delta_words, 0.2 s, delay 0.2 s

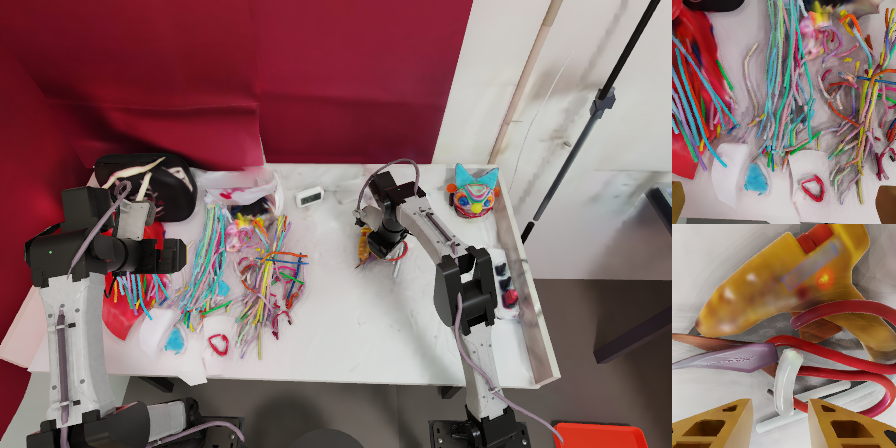R 104 917 550, -10 99 9, 68 0 73, 26. L -373 671 391, 2 87 49, 100 -2 -1, 94. Camera 981, -2 83 56, 100 2 0

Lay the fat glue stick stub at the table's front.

R right 7 up 9 near 1 cw 2 tipleft 1 open 1 L right 0 tipaway 0
